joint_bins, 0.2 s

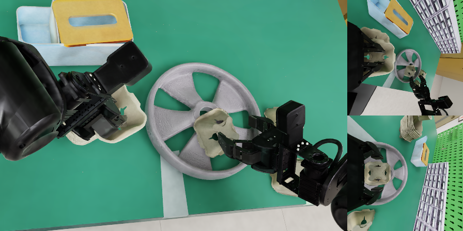R joints 1 -63 25 -115 -59 29 -11, 475 -260 105, 73 31 -61, 43 -90 5, 84. L joints -51 40 -57 -111 63 65 -3, 471 24 183, 31 -57 -76, -87 -49 1, 29. Camera 149 203 887, 39 -35 -85, -13 -93 33

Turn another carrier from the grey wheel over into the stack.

127 137 135 141 142 118 135 207 119 128 116 155 106 109 95 106
